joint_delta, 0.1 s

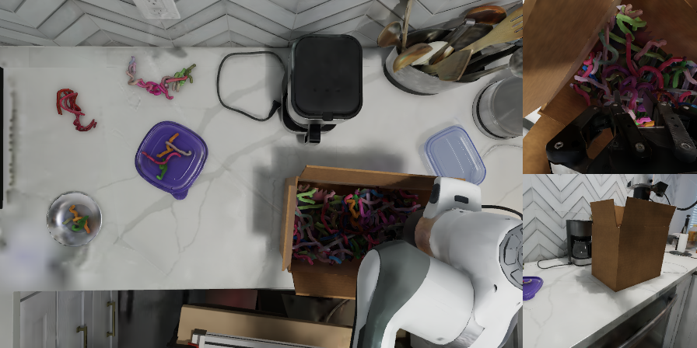R joints -4 -7 -11 -109 0 103 -56, 510 -142 239, 1 1 -100, -64 76 0, 34. Camera 542 154 967, 3 -2 -100, 15 -99 3

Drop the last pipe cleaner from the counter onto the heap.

R518493539578500413558521
